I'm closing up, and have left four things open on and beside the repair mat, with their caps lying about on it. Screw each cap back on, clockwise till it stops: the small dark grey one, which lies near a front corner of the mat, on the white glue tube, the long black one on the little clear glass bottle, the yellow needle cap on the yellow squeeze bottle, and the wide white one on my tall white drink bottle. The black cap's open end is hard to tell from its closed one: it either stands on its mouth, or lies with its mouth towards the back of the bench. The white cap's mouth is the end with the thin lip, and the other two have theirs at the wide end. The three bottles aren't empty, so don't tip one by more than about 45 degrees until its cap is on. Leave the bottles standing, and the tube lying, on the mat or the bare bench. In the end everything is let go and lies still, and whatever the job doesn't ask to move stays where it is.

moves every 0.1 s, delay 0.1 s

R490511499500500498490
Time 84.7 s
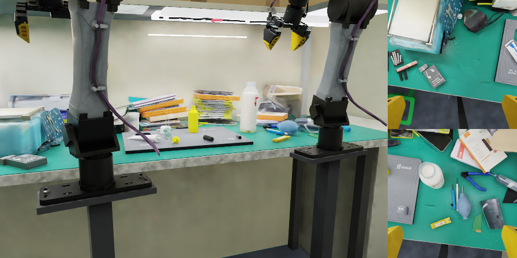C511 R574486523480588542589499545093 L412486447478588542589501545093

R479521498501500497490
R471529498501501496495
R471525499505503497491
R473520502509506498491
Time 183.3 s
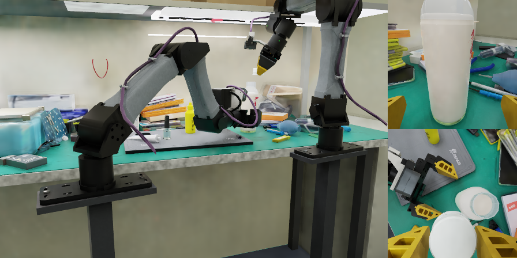C511 R555507527449586508514499599039 L547543526556500583583501444091

R493507520499500501490 L508510515497500502500
R492506522 L506514514496500503500
R491504523 L507515516496500503500
R492502520 L504515512495500503500
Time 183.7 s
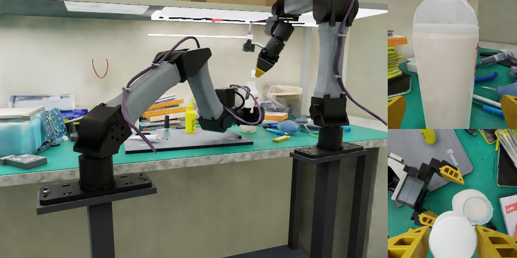C511 R554509531449585507514500599039 L550542531556498583583501444091

R493502517 L503515509495500503500
R493501515 L503514508496501503500
R493502515500500501490 L504512509496501502500
R493503515 L503513509496501503500
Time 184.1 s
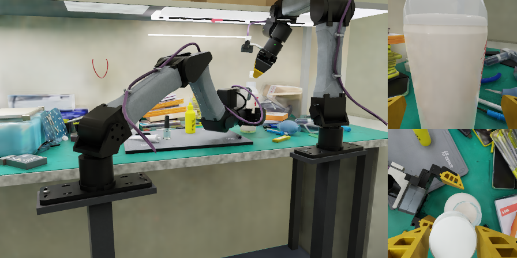C511 R553509534448585508514499599039 L552543535556499583583501444091

R493503514 L503513508496500503500
R493503515 L504512507496501502500
R494502513 L502512505496501502500
R495502511 L501512503496501502500
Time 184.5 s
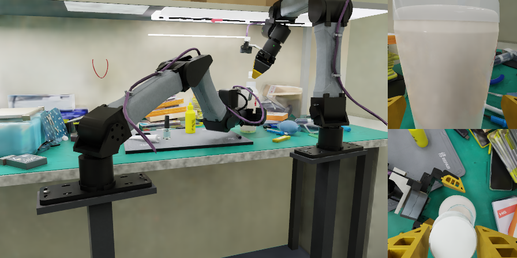C511 R553510536448585508514499599039 L553544537556499583583501444091

R495502508 L500511501496501502500
R495501508 L500510501497501502500
R496502506 L499509501497501502500
R497502503 L499509501497501502500
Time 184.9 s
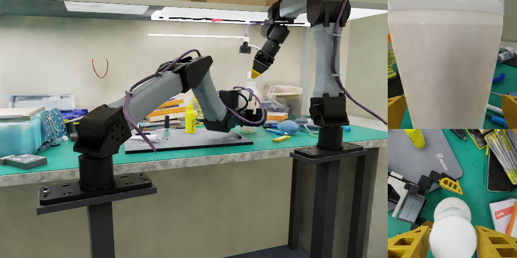C511 R552510538448585508514499599039 L553545538556500583583501444091

L499508500497500502500
L500505500
L501503499
hold
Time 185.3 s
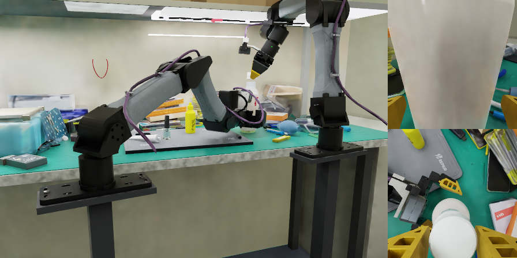C511 R552511539448585508514500599039 L553546538556503583583501444091

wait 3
R500503500
R500505500
R500507499
R501510498
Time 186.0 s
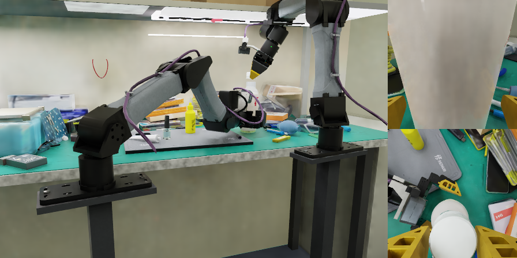C511 R551510539447585509514499599039 L553547538556503583583501444091

R501513496
R502515495
R502515495
R502513495
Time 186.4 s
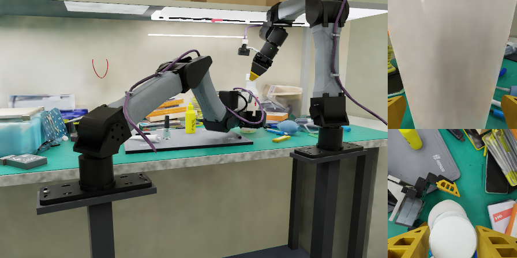C511 R551512540447584509514498599039 L553547538556503583583501444091

R503513495
R503512496
R503508497
R503506498
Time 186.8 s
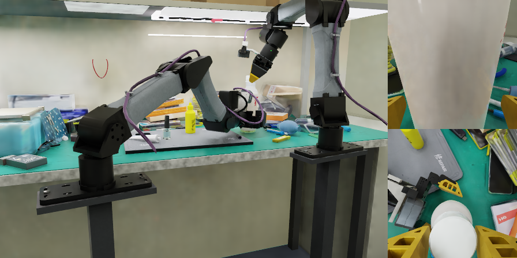C511 R551514539447584508514500599039 L553547538556503583583501444091

R503506497
R503506497
R503505497
R503502498
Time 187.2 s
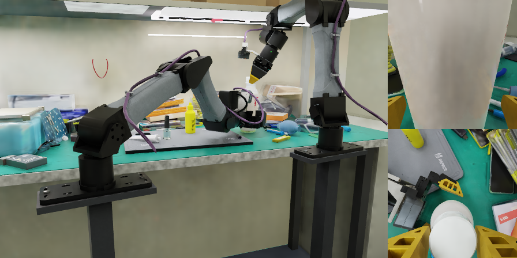C511 R551515539447584507514501599039 L553547538556503583583501444091

R502500499
R502498500
R502498500
R502497500
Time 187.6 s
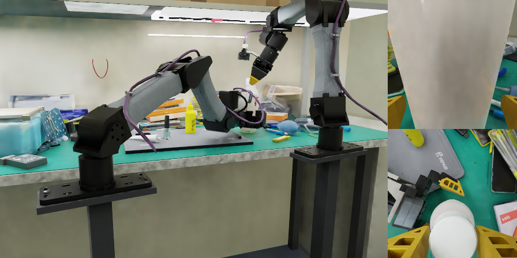C511 R551516539447585507514501599039 L553547538556503583583501444091

R502497500
R501497500
R501497499
R501497499
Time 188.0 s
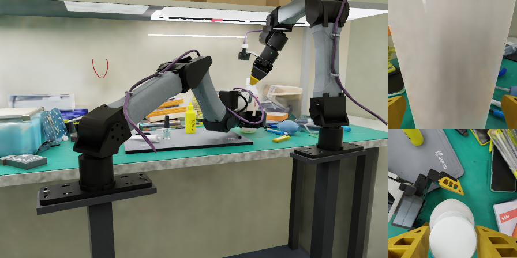C511 R551516539448585507514501599039 L553547538556503583583501444091

R500498499
hold
hold
hold
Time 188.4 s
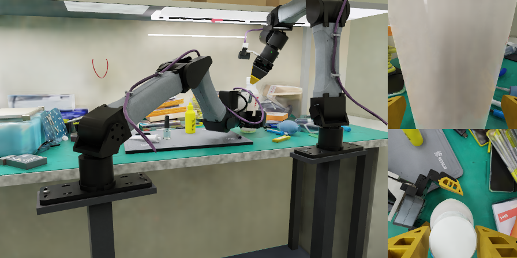C511 R551515539448585508514500599039 L553547538556503583583501444091

R500504500 L499500500500500500460
R500507500 L499500500500500500460
R500507500 L500500500500500500478
R500508500 L500500500500500500492
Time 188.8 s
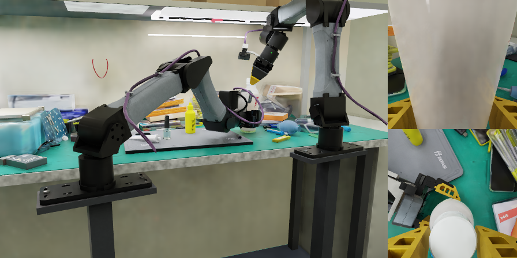C511 R551516539448585508514500599039 L553547538555503583583501444059

R500509500 L500500500500501500492
R500508500 L500500500500500500493
R500505500
R500502500
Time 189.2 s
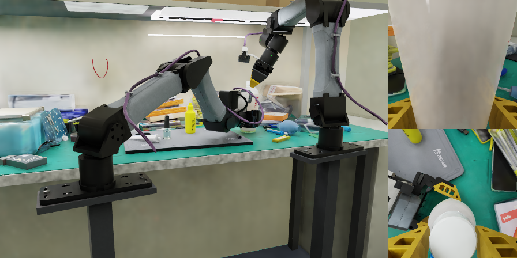C511 R551518539448585508514500599039 L553547538555503583583501444059

hold
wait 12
R500505500
R500507500
R500508500
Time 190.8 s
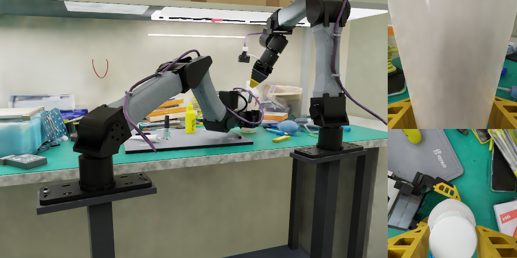C511 R551518539447585508514499599039 L553547538555503583583501444059

R500508500
R500508500
R500508500
R501508500
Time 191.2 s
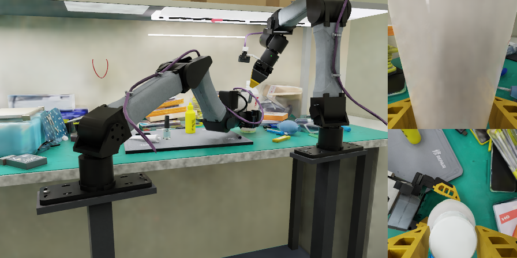C511 R551518539447584509514498599039 L553547538555503583583501444059

R501508500
R500508500
R500508500
R500508500
R500508500
R500508500
R500508500
R500508500
R500508500
R500509500498500500504
R500510500
R500510500
R500510500
R501510500498508500500
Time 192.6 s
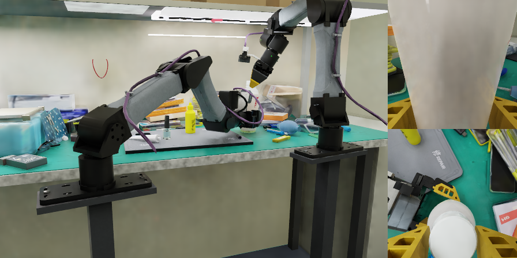C511 R551518539447584510515498599039 L553547538555503583583501444059

R501510501498516500500
R501510501498522499500
R501511502497525498500
R501511502496527497500
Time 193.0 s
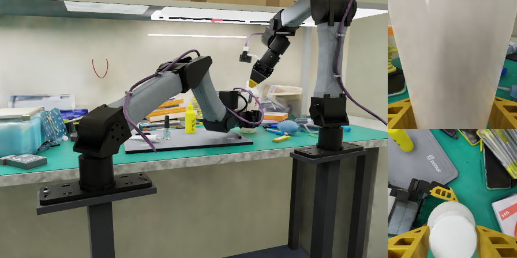C511 R551518538446582518529498596039 L553547538556503583583501444059

R501511502496528497500
R501511502496529497500
R502511502496530497500
R502511502496530498500
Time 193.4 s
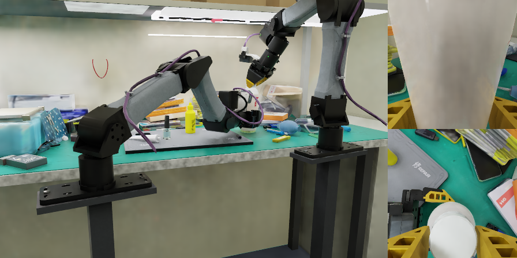C511 R551518539452582531552498585039 L553547538556503583583500444059

R503511502496530498500
R503511501496530498500
R503511501496530498500
R503512501496531499500
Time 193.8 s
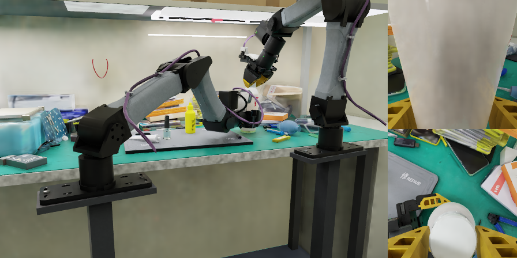C511 R551518539462582542573499568039 L553547538556503583583500444059

R503512501496531499500
R504512501496532499500
R504512501496533499500
R504512500496533500500
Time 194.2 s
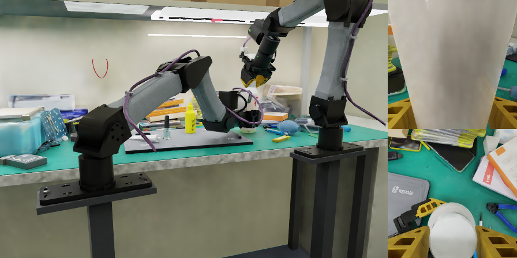C511 R551518539474582550588499547039 L553547538556503583583500444059

R504512500496533500500
R504512500496533500500
R504512500495533500500
R504512500494534500500
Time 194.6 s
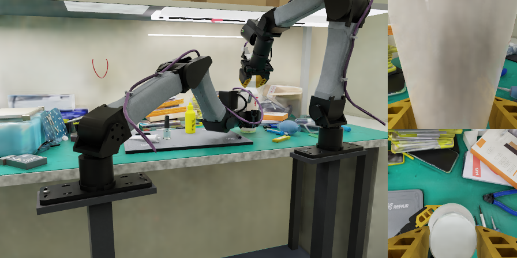C511 R552518539487582556597499523039 L553547538556503583583500444059

R504512500494535501490
R505512498495537502490
R506513496495538502490
R507513495495539503504
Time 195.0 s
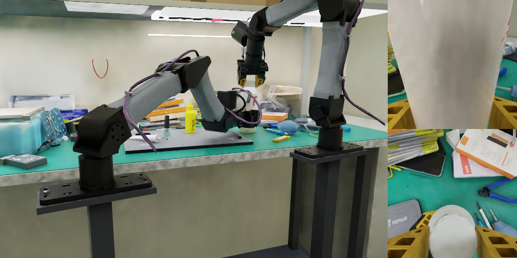C511 R551518540501582558600499500039 L552547538557503582582501443059

R507513494495540503500
R507513493495540503500
R507513493495540504500
R506513492496541504500
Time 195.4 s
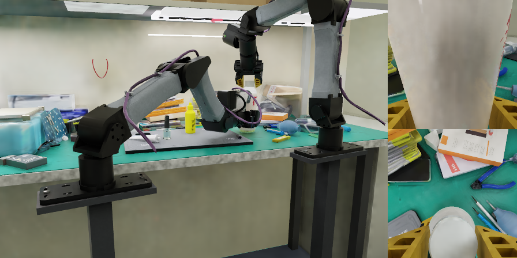C511 R551518540517582555596498474040 L552547538557503582582501443058

R506512491497542504490
R505512491497534504490
R504512491497525504490
R503512491498518503504
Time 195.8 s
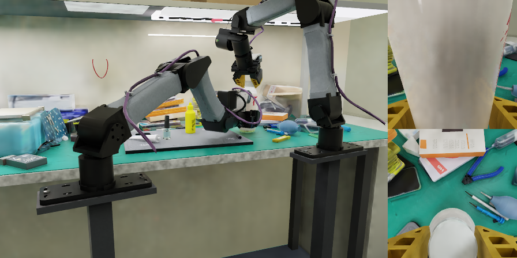C511 R552519540529583548586499450039 L552547538556503583583502444058

R501511493497514503500
R501511493497512502500
R500511494496510502500
R500511494496508502500
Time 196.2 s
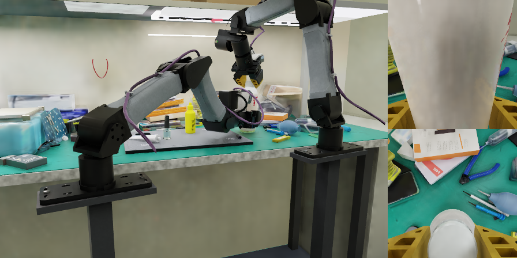C511 R553519539532582547582501443039 L552547538555503584584503445058

R499511494496506502500
R499511494496505502500
R499510494496505502500
R499510494496505502500
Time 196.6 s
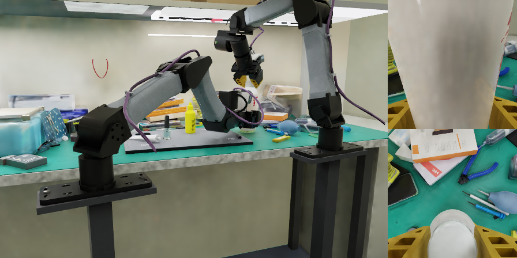C511 R553519540533582547581501442038 L552547538555503584584503445058

R499511494496505502500
R499510494496505502500
R499511494496505502500
R500505496496505502540
R501500499496505502540
R503497500497502500529
R504487502501500499507 L502501498502503503490
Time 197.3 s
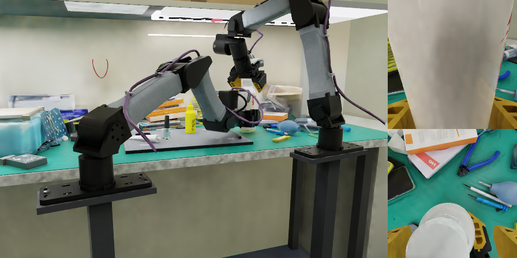C511 R551523538532586541579500438078 L552547539553503585585497447058

R506484503503500498500 L502501498503503504490
R507483504503499498500 L502501498503503504504
R507483504503491497500 L502501498503503504500
R506483505503483497500 L502501498502503503500
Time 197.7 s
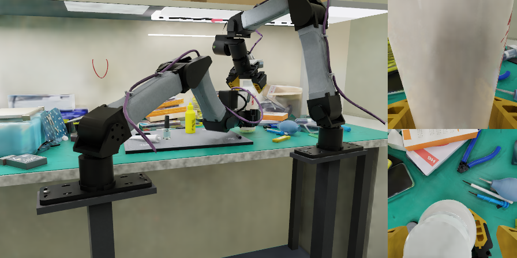C511 R551523538531586540578500438083 L552547539554503584584498446058

R506484505504476498500 L502500498502502502500
R504484504505472499500
R501482506506470501500
R497482509507469501500
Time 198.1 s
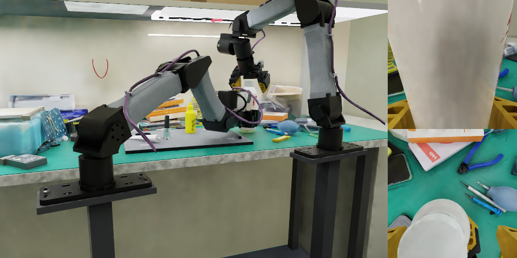C511 R553523536525587542588497454083 L552547538555503583583500445058

R496484510507468501500
R496485510507468501500
R496485510507468502500
R495484510508468502500
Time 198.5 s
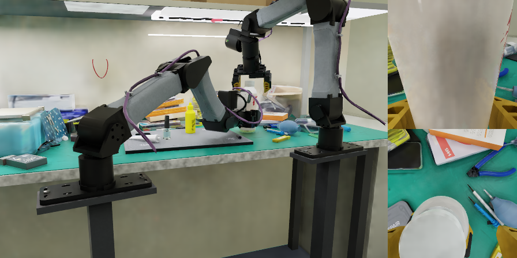C511 R554523537512588546598497479083 L552547538555503583583501444058

R494483510508467502500
R493483510509467502500
R492483510509467503500
R493483509509467503500
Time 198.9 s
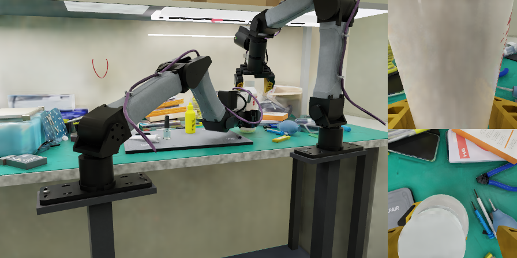C511 R554523537498589546600499506083 L552547538555503583583501444058

R492482508510467503500
R492482508510466503500
R492482507510466503500
R492481507510466503500
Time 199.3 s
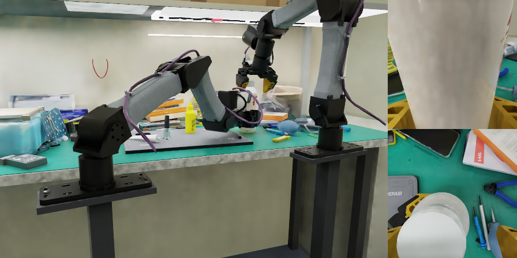C511 R554523538484589543595501532083 L552547538555503583583501444058

R492482506511466503500
R492482506511466503500
R492482506511474503500
R492482506510482503500
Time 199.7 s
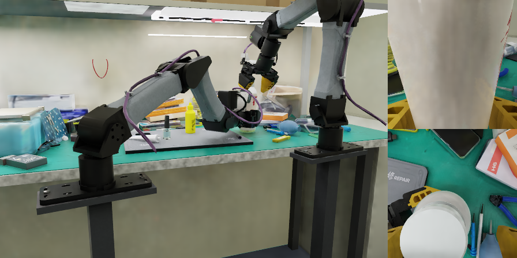C511 R554523538472588537583503556083 L552547538556503583583501444058

R492483506510488502500
R494483507509492502500
R495484507509494502500
R495484507509494503500
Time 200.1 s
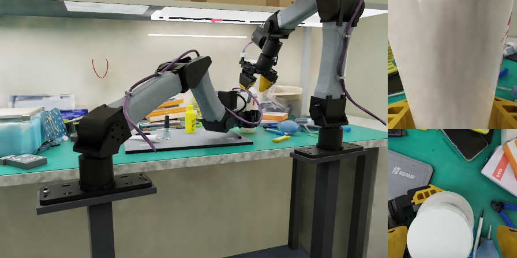C511 R553523538468588535577503563083 L552547538556503583583501444058

R496484507508496503500
R497485507507498502500
R499488506506500502500
R499492505504500501500
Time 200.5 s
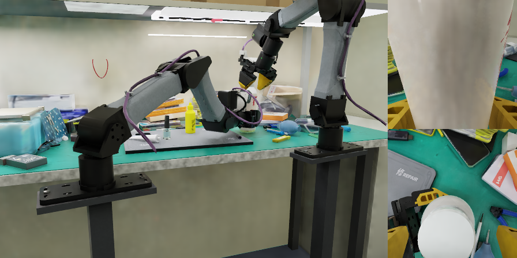C511 R552521539465586538574501567083 L552547538556503583583501444058

R500495504
R500498502
R501499502
hold
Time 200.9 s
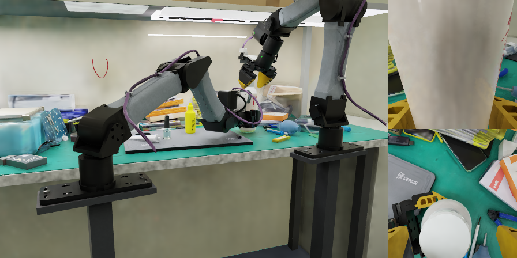C511 R552519540464584540574500567083 L552547538556503583583501444058

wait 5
R497501498
R494501496
R495501496 L500500501500500500490
R496501497
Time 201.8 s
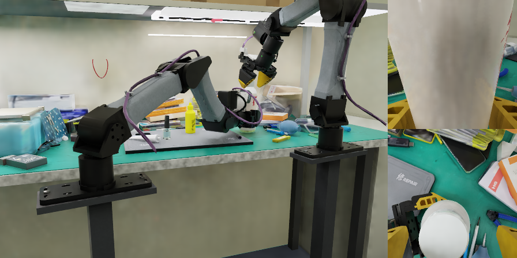C511 R552519540464584540574500567083 L552547538555503583583500444058

R498501498 L500500500500500500504
R498501498
R498501498500501500460
R498501498500501500460
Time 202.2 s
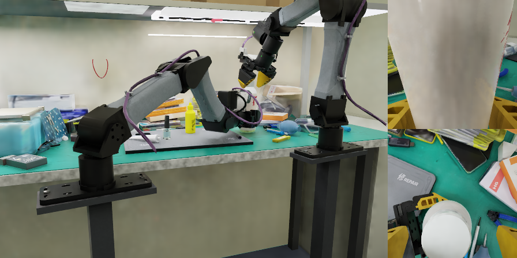C511 R551519540464584540574500567074 L552547538555503583583500445058

R499501498500501499466
R500501499500501499486
R502501500500502499491
R502501500500502500492
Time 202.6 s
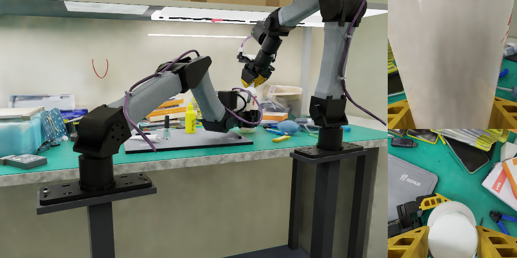C511 R550519539463584540574500568039 L552547538555503583583500445058

R502501500500501500492
L500500501500500501490
L500500500500500501504
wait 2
L500500500500500501490
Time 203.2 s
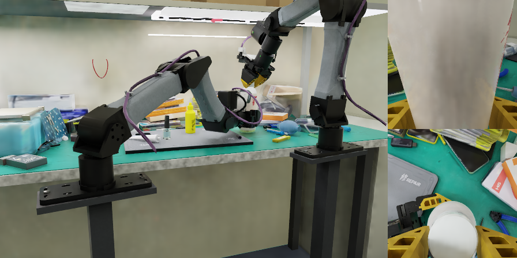C511 R550519539463584540574500568039 L552547538555503583583500445058

hold
L500500500500500500504
hold
R500504500500501500504
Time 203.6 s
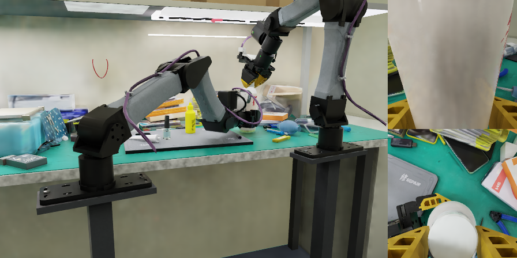C511 R550519539463584540574500567039 L552547538556503583583500444058

R500508500
R500507500
R501507501
R501508501498507499500
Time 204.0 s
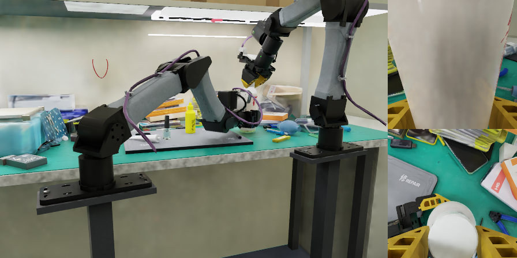C511 R551519539463583541574500567039 L552547538556503583583501444058

R500509501498514499500
R501509501498520499500
R502510501497525500500
R503511502497528501490
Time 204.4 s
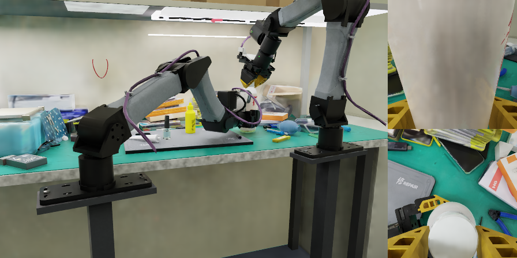C511 R550519539467583545579498561040 L552547538557503582582500443058

R503511502496529502490
R503511501496523502490
R504511501496518502504
R504508501495514502500
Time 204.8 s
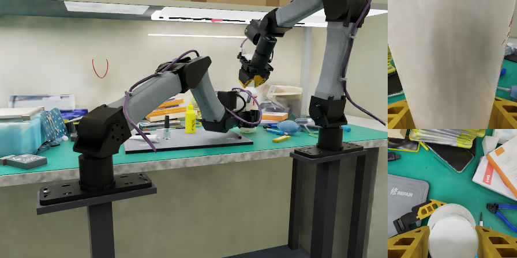C511 R550519539476583551588497547039 L552547538557503582582500443058

R504505500496510501500
R503502500496508501500
R502499499496506500500
R502496499496505500500
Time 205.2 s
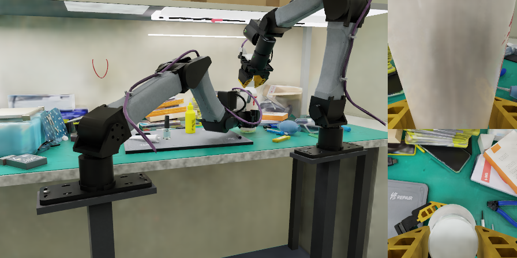C511 R550519539477582552591499542039 L552547538557502582582500443058

R502493499496505500500
R502493500496504500500
R500493501497504501500 L497500502
R498493502498503501500 L495501504
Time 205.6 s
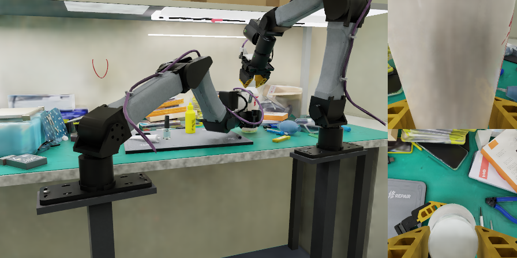C511 R551519538480584551592498540039 L554547537557502582582499443058

R497493502498502502500 L494501504
R498493503498502502500 L495501504
R498493503498502502500 L496501503
R496493503 L497501503
